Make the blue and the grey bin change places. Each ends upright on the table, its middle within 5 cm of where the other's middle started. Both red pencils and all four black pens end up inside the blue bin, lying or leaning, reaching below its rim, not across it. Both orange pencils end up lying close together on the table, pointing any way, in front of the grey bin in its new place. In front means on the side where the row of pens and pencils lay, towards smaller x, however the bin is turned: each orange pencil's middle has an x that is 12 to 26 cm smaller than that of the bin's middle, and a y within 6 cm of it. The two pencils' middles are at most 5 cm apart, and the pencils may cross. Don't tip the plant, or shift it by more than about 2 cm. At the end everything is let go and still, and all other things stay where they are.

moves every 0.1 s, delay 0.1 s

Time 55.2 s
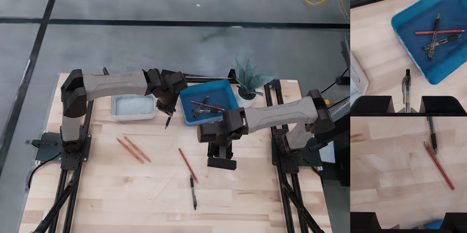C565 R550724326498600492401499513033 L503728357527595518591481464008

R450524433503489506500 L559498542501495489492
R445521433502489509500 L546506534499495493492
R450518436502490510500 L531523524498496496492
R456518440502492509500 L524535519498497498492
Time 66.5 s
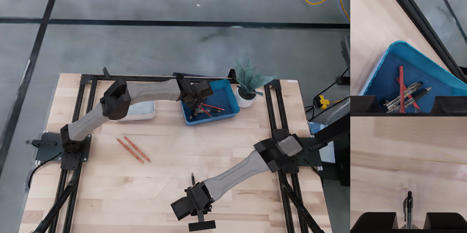C565 R530751283507600503401507487008 L535746380515586548566455560026

R513444571498520505492 L498468498504500499500
R516451579498523505492 L497453493503501499500
R517460580498524506492 L494434488503502499500
R515466578499523507492 L492418486504502497500
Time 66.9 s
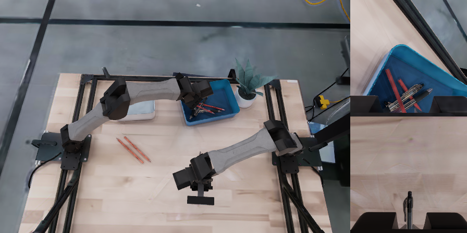C565 R535741303510599503401510505008 L534746380512586549568457560024

R513468575499522508492 L482420484502502496500
R508468574499522510492 L471424484501501497500
R507468574499522511492 L458437489498500496500
R507468575500521511492 L450453492496499497500
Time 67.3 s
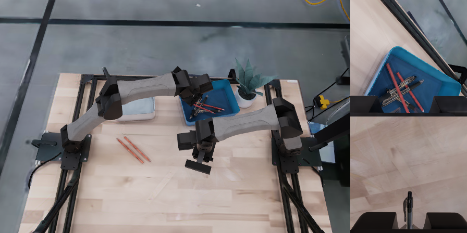C565 R544737331513599500407512534008 L530729376513586549568456558024

R509469576501520511492 L442469496493500497500
R510469576501519510492 L444474502493500494500
R511470575502518510492 L441474504492501492500
R510469574503517510492 L442470503493502490500
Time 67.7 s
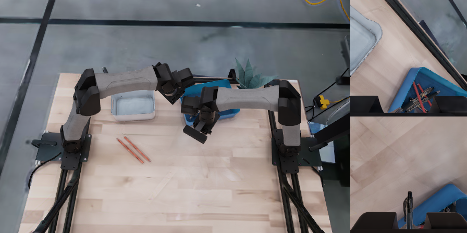C565 R550735356511599497419511558008 L508727375506591542570466563024

R505478563503513509492 L442468502493503488500
R503489552503510507492 L440470501493504488500
R501513533502505504492 L438474501493505489500
R498530520502502503492 L437478500493506490500
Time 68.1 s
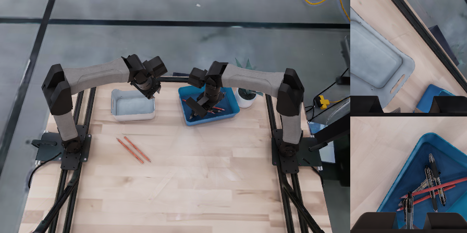C565 R555734375506600497431506572008 L484724377506594533568472568024

R493537512502500505492 L436481499493507491500
R492538510503499506492 L435482497493507492500
R488527511504499507492 L441483496493508493500
R485516512504499508492 L446486492493508494500
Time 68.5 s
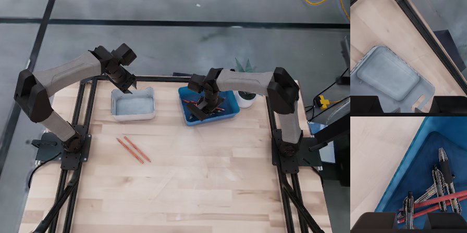C565 R557747376510599495432511573008 L460721381509597524566476571024

R484503513504499509492 L461489488495509496500
R486496511504499508492 L472491485496509496500
R490493509503499506516 L486490485498508496500
R492492508503499505516 L494489487499506496500
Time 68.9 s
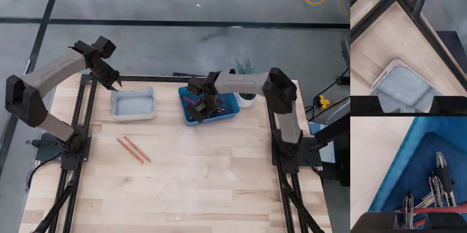C565 R555752377507600496432507573008 L447721382512598517568480571024

R494485508502499505515 L498489489501504497500
R494478508502499505500 L499489490501502497500
R494461507502500505500 L499489492502501497500
R494443507502500504500 L500489492502501496500
